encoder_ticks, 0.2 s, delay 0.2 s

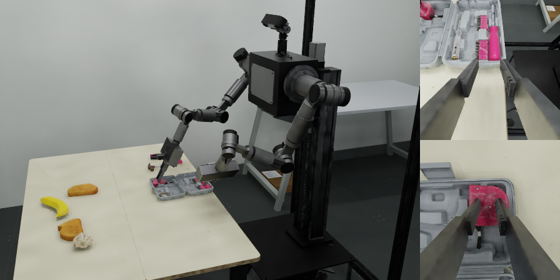R joints 141 -108 -107 -52 -9 80 27, 547 -86 36, 46 0 -89, -2 -100 -1, 20. L joints -100 -111 97 -105 -26 108 71, 370 99 63, -1 -71 -71, -100 1 1, 28. Camera 939 1679 872, -32 -88 -34, -94 34 0
3653,815,825,1457,1943,2963,2351,20,912,782,3146,855,1751,3281,2851,28

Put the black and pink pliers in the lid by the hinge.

3660,814,827,1443,1945,2994,2349,35,912,782,3146,855,1751,3281,2851,28
